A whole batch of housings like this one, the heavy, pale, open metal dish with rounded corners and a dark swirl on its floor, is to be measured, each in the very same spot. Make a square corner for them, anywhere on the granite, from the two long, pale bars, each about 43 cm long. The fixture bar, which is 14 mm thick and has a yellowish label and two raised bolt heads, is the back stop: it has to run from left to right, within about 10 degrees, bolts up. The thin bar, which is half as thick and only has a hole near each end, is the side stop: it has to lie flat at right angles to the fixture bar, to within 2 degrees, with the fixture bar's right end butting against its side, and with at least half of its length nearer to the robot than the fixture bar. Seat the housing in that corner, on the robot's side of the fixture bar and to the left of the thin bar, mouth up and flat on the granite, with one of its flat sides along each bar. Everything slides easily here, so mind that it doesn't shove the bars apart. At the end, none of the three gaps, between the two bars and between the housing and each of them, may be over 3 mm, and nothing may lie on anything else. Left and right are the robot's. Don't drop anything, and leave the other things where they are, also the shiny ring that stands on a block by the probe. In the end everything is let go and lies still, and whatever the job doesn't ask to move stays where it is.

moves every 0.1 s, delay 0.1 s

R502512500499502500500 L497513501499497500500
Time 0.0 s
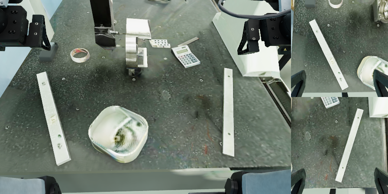C550 R573568342498588548600500504098 L435567338499587550600499504098

R505525501498505501500 L494526501497493499500
R507536501497507501488 L490537502496490499488
R509535503499509500488 L487536504498488500488
R511532505501510499493 L486534507501487501493
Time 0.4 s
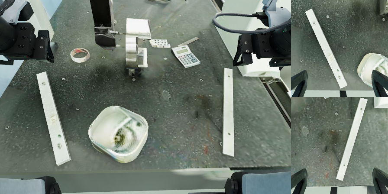C550 R573578341498591541600502501090 L434579337500591542600497508090

R510519506503509499500 L488519507503489502500
R511519507503509499492 L487519508503489502491
R512522507503510499492 L486522508503488502491
R513532505501511499495 L485533506501486501495
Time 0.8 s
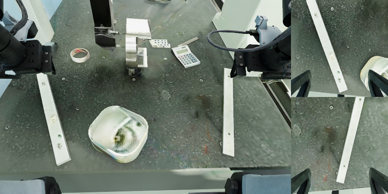C550 R575589341501592538600502495081 L432590338496592539598497518081

R510522504501509499500 L487523505501489501500
R511521506502509499491 L486521507502488502492
R512524507502510499492 L485524509502488502492
R512533505500510499495 L485534507499487501495
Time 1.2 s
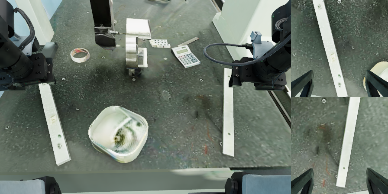C550 R577600341503593535599502486071 L429601338492593536596497529071

R511525505500509499500 L486528506499489501500
R510521507501508499492 L487523507500490501491
R510518508501508499492 L488519507501491501492
R509519505500507499495 L489518506500491501495
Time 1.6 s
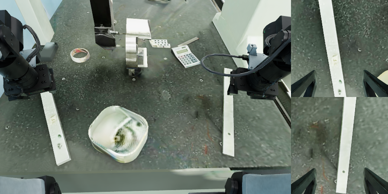C550 R578608341505594533598501481065 L427610338490594533593498536065

R509517504500506500500 L490517504499492501500
R508514504500506499500 L491514504500493502500
R507511503500505499500 L491511502500494502500
R506510503500505499500 L492510502500495501500
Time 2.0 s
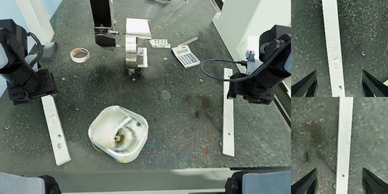C550 R580614342507595532597501477063 L426615339488594531591498541063

R505510502500504500500 L492510502499495501500
R505510501499504500500 L492511501499495501500
R505510501499504500500 L493511500499495501500
R505508501499504500500 L494508500499496501500
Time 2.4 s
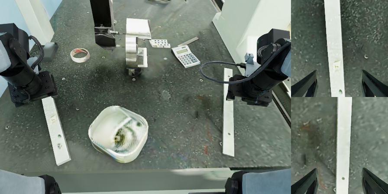C550 R580616343507595532597501475063 L425618340487594530590498544063

R504505500500503499500 L494504500499497501500
R504503500500503499500 L495502500499497501500
R504502500 L495501500
R503501500 L495501500
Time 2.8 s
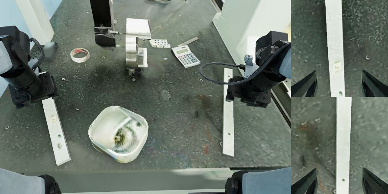C550 R581618343507595531597501474063 L424619340487595530589498545063

R503501500 L495501500
R503501499 L496500500
R502501499 L497499500
R501501499 L499498501
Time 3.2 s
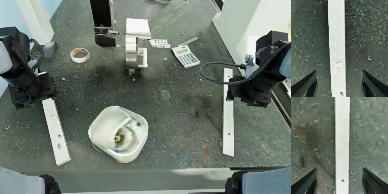C550 R581617343508595531596501473063 L423620339486595528588499547063

L499498501
hold
hold
hold
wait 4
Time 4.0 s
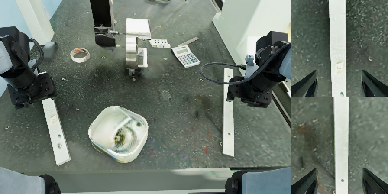C550 R582618343509595531596500472063 L423619339485595528588500547063

hold
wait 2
R504510509 L498508503
R507519518 L496516507
R511528526 L493526511
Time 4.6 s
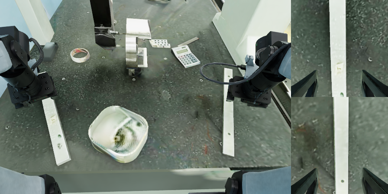C550 R582619344509595530596500472063 L423620340485595528588500548063

R512529532 L492533514
R512526533503500499500 L493535513
R510516529504499499500 L495528509
R508512525505499499500 L497524507
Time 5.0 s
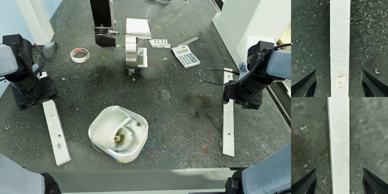C550 R585631350508596526595500470063 L420628344485595527587500549063

R507508523506499498500 L499521506
R506508522506499499500 L500522504
R505509518505498499500 L501522501
R504507515504498499500 L501519500
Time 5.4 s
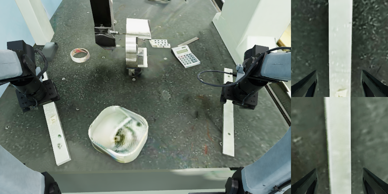C550 R586636354509596527595500470063 L418634346484595528587500549063

R503506512504498499500 L502516499
R501506509503498500500 L502515499
R501507508 L503515498
R501508507 L503515497
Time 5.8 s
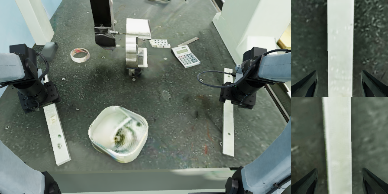C550 R587639357509595530595500469063 L418636347484594529587500549063

R501508507 L503515497
R500505505 L503513496
R499503504 L504511495
R499501503 L504510494
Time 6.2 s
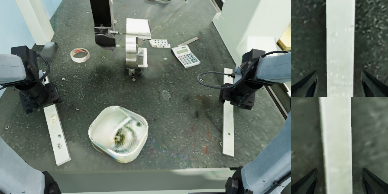C550 R588641358510595530595500469063 L417638348484594529587500549063

R499500503 L505509493
R498500502 L505509493
R499501502 L505509493
R499501502 L504507495
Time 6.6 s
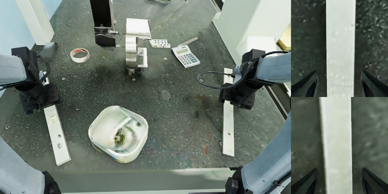C550 R588641358510595531595500469063 L417639348484594529587500549063

R499501501 L502504498
L501502500
hold
hold
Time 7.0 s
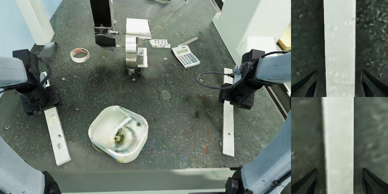C550 R588641359509595531596501471063 L418640347485595529588500547063

hold
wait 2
R500499500500500500460 L500500499500499500460
R500499500500500500460 L500500499500499500460
R500499500500500500460 L500500500500499500460
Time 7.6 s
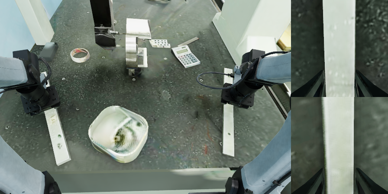C550 R588641359509595531596501471041 L418641347485595529588499547042

R500499500500500499463 L500500499500499501462
R500499500500500499463 L499500499500500501461
R500499500500500500463 L499500499500500501461
R500489500 L500490499
R499479500 L500480499
R500465500 L501468500500504501490
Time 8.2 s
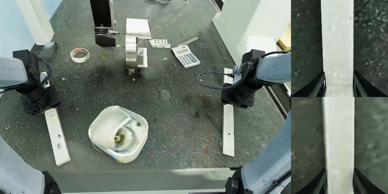C550 R588641359509595531596501471038 L418641347486595529588499547040

R500451500 L502457503500508501490
R486456502502498499490 L501457506502514501490
R472465505504495498490 L500460511506518502490
R465479504504493499490 L499464514508518502490
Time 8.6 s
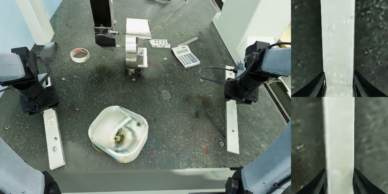C550 R586634357508596528596501472038 L420638344490597522591500541039

R459487502503493499490 L499465518510520502490
R460490500503494499490 L500466520510522502490
R464489500503496499490 L500466521511521502490
R463487503505495499490 L500467523511521502490
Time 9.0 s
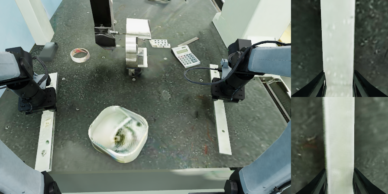C550 R572633356504596527599501484038 L420638342496597522597499525039

R463487503505496499490 L500467525512522502490
R466488503505496499490 L499468526512521502490
R463488504506496499490 L499469527512521502490
R462489503506496499490 L499471527512522502490
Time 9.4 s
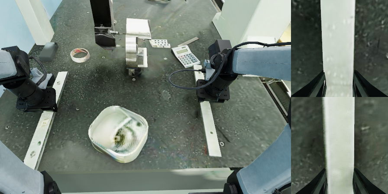C550 R559633355501596527600501493038 L421637343501597523600497506039

R465489504506496499490 L499472525511521501490
R463488506506496500490 L500473524511521500490
R463488507507496500490 L500473524511522500490
R464488508507497500490 L501473525511521500490
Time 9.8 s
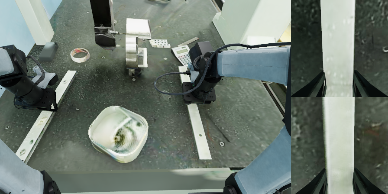C550 R547634353499596526600500502038 L421636344507597523599496487039

R476488510506499500490 L502473525511523500490
R490488512506502500490 L503472525511526499490
R498488514506504499490 L504472524511528499490
R500488514506504499490 L505473523511530498490
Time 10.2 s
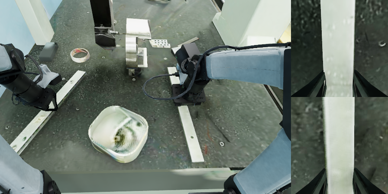C550 R539634351497596527600501507038 L422636345513597521594495466039

R500488514506503500490 L507474521511531498490
R500488514506503500490 L508474520510531497490
R499490512505502500490 L509474519509531497490
R499493509504501500490 L510474519509531497490
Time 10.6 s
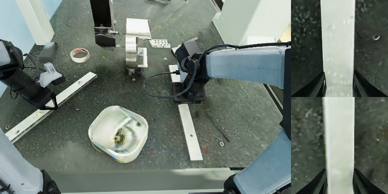C550 R539632353498596529600500505038 L422636348520596518581494442039

R499496505 L512474518509531496490
R500498502 L514474516508531496490
L517475514507531495490
L518475512507531495490
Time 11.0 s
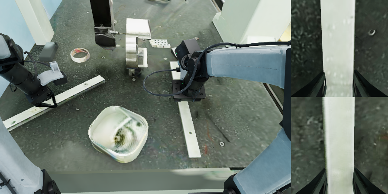C550 R539631354499595531600500504038 L422636350524596513562495422039

L521475512507531494490
L523475511506531494490
L535475512505527494490
L546475513505522494490
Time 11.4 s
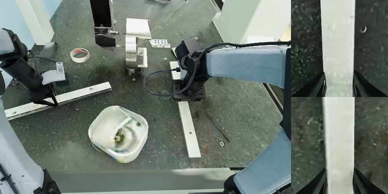C550 R539631355499595531600500504038 L424636353528596507537496407039

L549475512504516494490
L552475511503512493490
L550475512503508493490
L552476513504506494490
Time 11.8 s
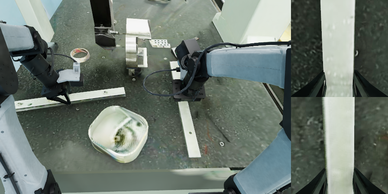C550 R539631355499595531600500504038 L437636355529596501519496402040

L541476512503503494490
L543476513504502494490
L545476514504502494490
L550476516504502494490
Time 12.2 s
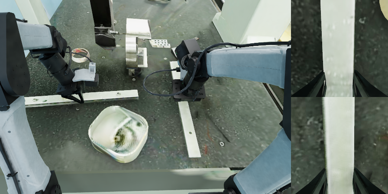C550 R539631355499595531600500504038 L449636357529596498511495401040

L542476515504501494490
L545476515504502494490
L545475515504502493490
L546475516504502493490
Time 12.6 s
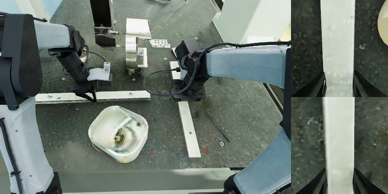C550 R539631355499595531600500504038 L460636359529596497506495400040

L542475515504502493490
L536481512503501493490
L527486510503500493490
L521490509503499493490
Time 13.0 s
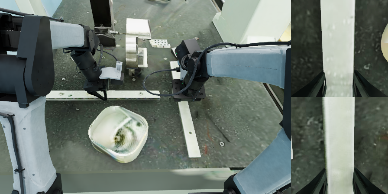C550 R539631355499595531600500504038 L469637361529596496502495400040

L519489509504499493490
L519488508504499493490
L518488506503499493490
L518489503502500494490
